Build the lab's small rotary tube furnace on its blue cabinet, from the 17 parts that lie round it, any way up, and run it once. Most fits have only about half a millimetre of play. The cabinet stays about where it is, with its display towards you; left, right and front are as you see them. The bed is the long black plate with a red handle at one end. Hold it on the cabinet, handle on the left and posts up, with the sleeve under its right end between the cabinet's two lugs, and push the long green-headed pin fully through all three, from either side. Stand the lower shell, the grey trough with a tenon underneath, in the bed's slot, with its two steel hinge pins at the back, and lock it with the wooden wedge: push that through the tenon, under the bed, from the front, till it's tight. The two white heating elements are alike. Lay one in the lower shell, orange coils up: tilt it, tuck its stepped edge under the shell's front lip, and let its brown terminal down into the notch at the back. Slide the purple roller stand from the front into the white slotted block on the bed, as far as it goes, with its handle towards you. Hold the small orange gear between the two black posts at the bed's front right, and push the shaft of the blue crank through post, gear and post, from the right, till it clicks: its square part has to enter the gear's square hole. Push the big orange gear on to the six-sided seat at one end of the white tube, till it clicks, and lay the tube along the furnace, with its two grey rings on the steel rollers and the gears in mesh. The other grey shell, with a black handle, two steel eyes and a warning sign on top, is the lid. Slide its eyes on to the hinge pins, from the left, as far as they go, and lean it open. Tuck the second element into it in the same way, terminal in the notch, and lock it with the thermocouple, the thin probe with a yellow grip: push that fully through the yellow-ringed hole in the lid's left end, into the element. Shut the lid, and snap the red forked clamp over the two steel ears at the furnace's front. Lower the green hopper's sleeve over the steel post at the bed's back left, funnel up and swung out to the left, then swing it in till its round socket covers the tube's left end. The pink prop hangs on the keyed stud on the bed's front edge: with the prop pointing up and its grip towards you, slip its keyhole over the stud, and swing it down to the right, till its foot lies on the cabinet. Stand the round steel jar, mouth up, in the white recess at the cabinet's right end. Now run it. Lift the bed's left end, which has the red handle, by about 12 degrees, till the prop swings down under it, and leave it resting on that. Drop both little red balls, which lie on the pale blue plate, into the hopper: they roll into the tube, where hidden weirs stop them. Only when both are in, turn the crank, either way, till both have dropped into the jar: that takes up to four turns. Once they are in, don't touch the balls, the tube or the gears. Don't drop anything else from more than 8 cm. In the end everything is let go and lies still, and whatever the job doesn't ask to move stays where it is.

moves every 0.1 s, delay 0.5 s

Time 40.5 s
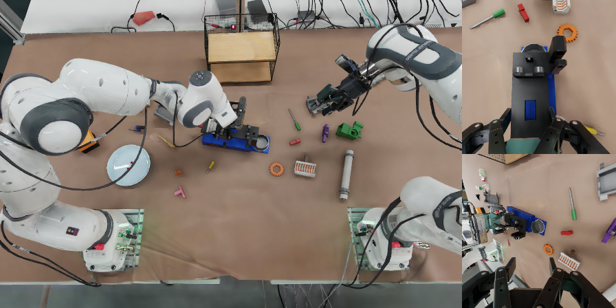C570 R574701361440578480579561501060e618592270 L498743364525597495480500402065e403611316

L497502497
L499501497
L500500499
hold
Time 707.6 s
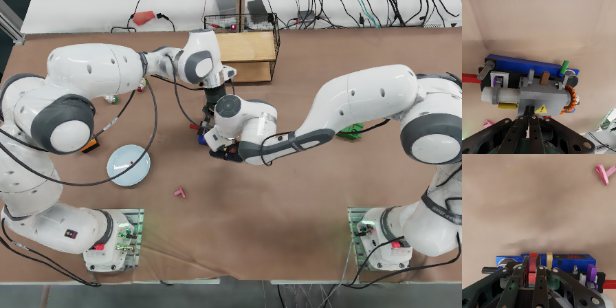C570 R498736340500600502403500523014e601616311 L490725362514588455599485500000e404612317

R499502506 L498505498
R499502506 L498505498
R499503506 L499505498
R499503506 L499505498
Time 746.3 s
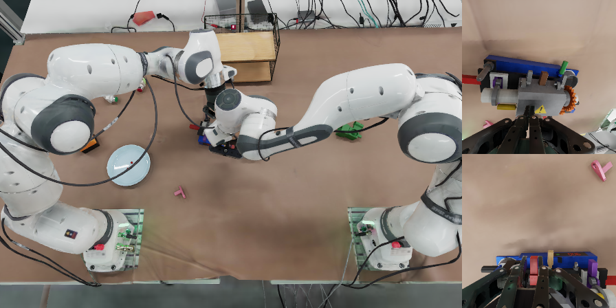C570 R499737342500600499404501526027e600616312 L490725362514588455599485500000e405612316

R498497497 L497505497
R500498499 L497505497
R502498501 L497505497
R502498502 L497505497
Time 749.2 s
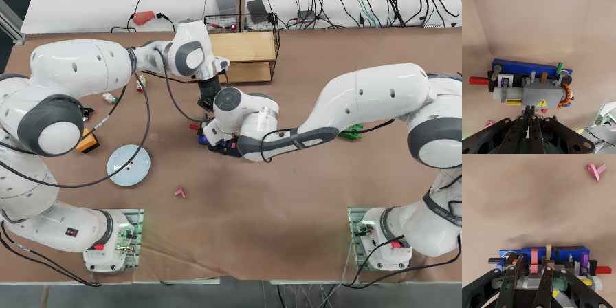C570 R499729342501600504403500526034e602612308 L485718367521588457597477500000e400608313

R531488504493517492500 L458478499500499487540
R533491505493517492500 L457479500500498486540
R534493505494517492500 L457479500500498486534
R534494505494517492500 L459479499500499486523
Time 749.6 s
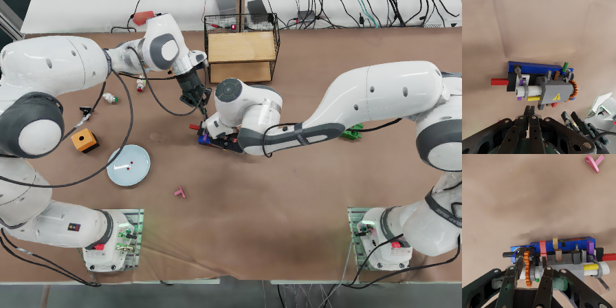C570 R505723344506600502407505537034e604610307 L471715371530585457594466500001e393603310

R535495504494517492540 L458478499500499486510
R536495503494517491540 L459477500500499485500
R534496502495516492540 L463477500501498486500
R536497502495517491536 L468478499501498487500
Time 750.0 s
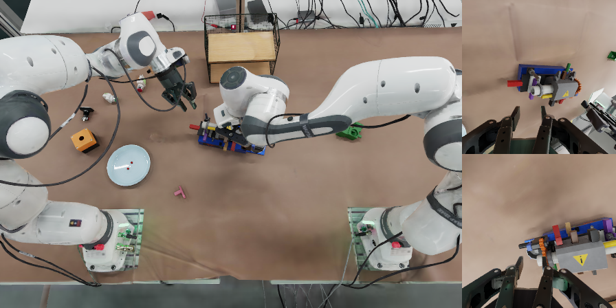C570 R516720348515599499415513552034e607608306 L457714375540582458590456500044e387601307

R538498502496518490523 L474478498501499488500
R533499500495516491510 L482477496500499489500
R534500501496516491500 L488477495500499490500
R535501502496517490500 L491478495500499490500
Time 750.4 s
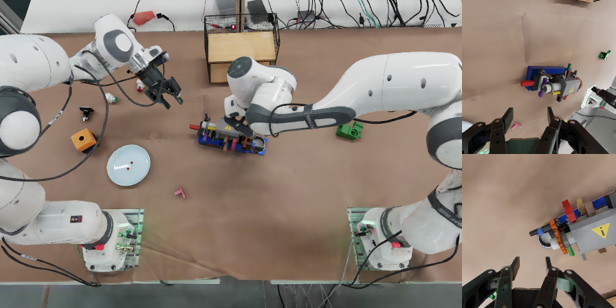C570 R528719353524597495427521565053e609607306 L443714378549577460585447501060e382600307

R531501501496515491500 L494479495500499491500
R532503502497515491500e497503503 L498479494500500492500
R533505503498516490500e497505505 L502480493500500493500
R529505501498514491500 L505480493499500494500
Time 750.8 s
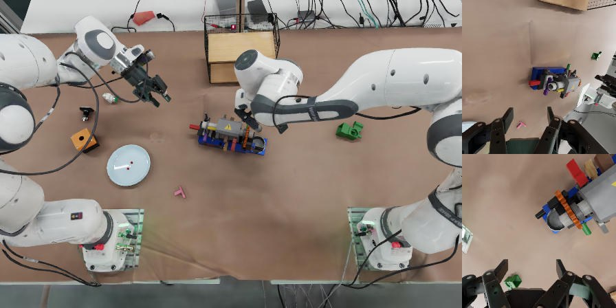C570 R540720357533594491442528576083e610607307 L433713381555574461580440501060e379600307

R530506500498515490500 L506480493499499495500
R531508501499515489500 L506480493499499495500
R527509501499513489500 L506480493499499495500
R528512504500513488500 L504482494500500496500
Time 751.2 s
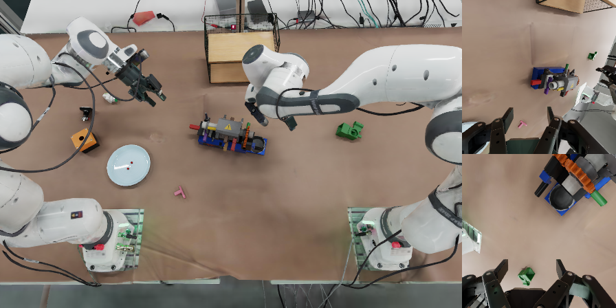C570 R553720361541590486458532585083e611607308 L429713381558572462578438500060e377600307

R530515506501513487500 L501487495
R527516507501512488500 L500492496
R529519508501512487500 L500497497
R531520509502512486500 L501501498
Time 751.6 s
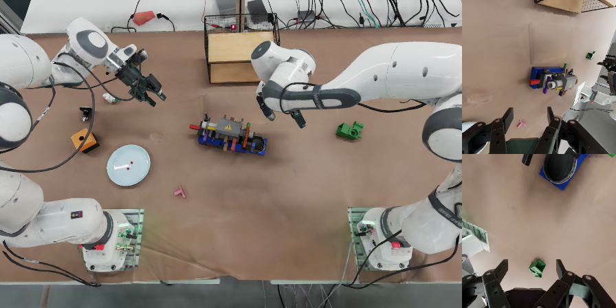C570 R565721364548586481476534591083e612608309 L430712381559571462577436501060e377599307

R527518508501511487500 L502503500
R527520509502511486500 L502503501
R529522510503511485500 L501502503
R524520509503510486500 L500502503
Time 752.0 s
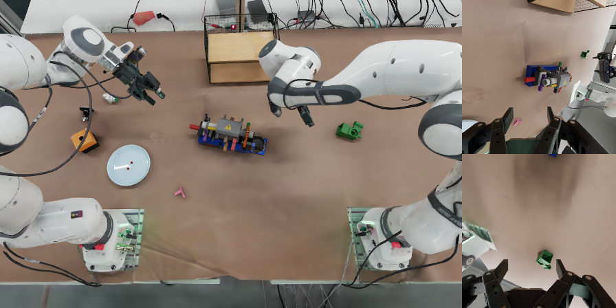C570 R576723366554581477493532595083e612609311 L430708380561569462575434501060e377598304

R525523509503510486500 L500502504
R526525510504511485500 L500502504
R522524509504510487500 L501502503
R522527508504510486500 L501502503
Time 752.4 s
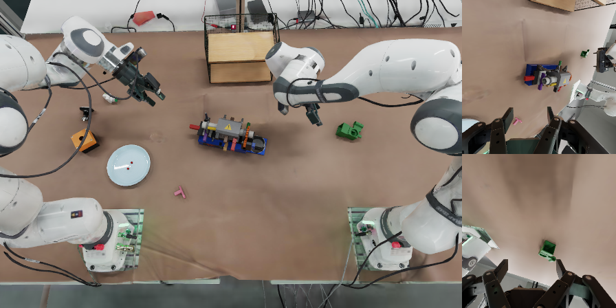C570 R588727369561574473510527596083e612612315 L431708379561569462575434501060e377598304

R520527507504509487500 L501502503
R517526506504508487500 L500502503
R510521505502506490500e483525513 L500502503
R506519503501504491500 L500501503
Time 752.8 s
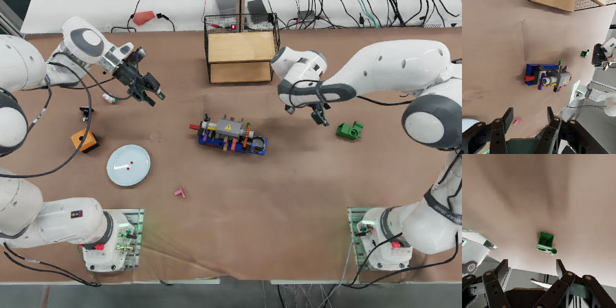C570 R599733371567568470524518595083e612615318 L430708379561569462575434501060e377598304

R504517502501503492500 L500500502
R502516501501503493500 L500499502
R501515501501503494500 L500499502
R501514501500502495500
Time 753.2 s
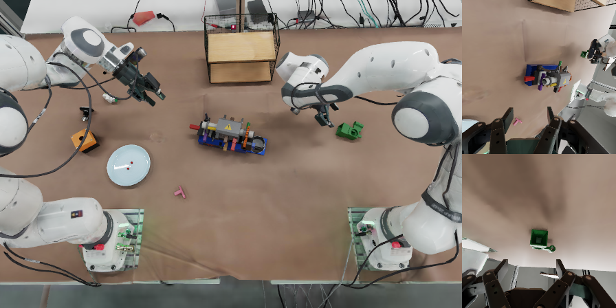C570 R608739372572562467536508593083e610619322 L430708379561569462575434501060e377598304

R501514501499501497500
R500514500
R500514500
R500514499
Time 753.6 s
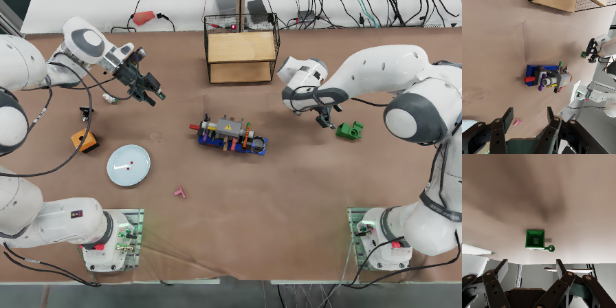C570 R612742372574558466540502591083e609622323 L430708379561569462575434501060e377598304

R499513499
R498512499
R497510500
R496510500
